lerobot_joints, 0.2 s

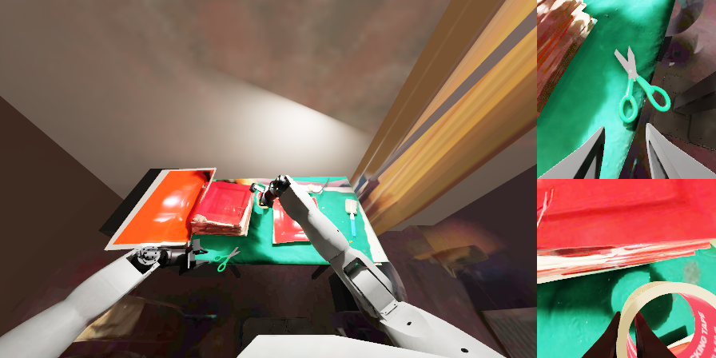R joints -28 -6 35 77 35 -45 69, 620 100 72, 14 48 -86, 96 -27 1, 14. L joints -34 66 -1 -110 22 8 45, 359 327 55, 23 -66 -72, -94 -33 0, 39. Torso joints -30. Base. Camera 159 59 742, 69 0 -72, 0 -100 -1
{"right_j1.pos": -28.1, "right_j2.pos": -5.7, "right_j3.pos": 35.2, "right_j4.pos": 77.4, "right_j5.pos": 34.9, "right_j6.pos": -45.0, "right_j7.pos": 68.6, "right_grip.pos": 15, "left_j1.pos": -33.5, "left_j2.pos": 66.3, "left_j3.pos": -0.7, "left_j4.pos": -110.2, "left_j5.pos": 22.0, "left_j6.pos": 7.5, "left_j7.pos": 44.8, "left_grip.pos": 44, "t1.pos": -30.0, "forward.pos": 0.0, "left.pos": 0.0, "turn_left.pos": 0.0}

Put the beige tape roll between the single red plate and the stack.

{"right_j1.pos": -25.4, "right_j2.pos": -6.5, "right_j3.pos": 36.2, "right_j4.pos": 82.6, "right_j5.pos": 35.3, "right_j6.pos": -47.3, "right_j7.pos": 68.6, "right_grip.pos": 0, "left_j1.pos": -33.5, "left_j2.pos": 66.3, "left_j3.pos": -0.7, "left_j4.pos": -110.2, "left_j5.pos": 22.0, "left_j6.pos": 7.5, "left_j7.pos": 44.8, "left_grip.pos": 44, "t1.pos": -30.0, "forward.pos": 0.0, "left.pos": 0.0, "turn_left.pos": 0.0}
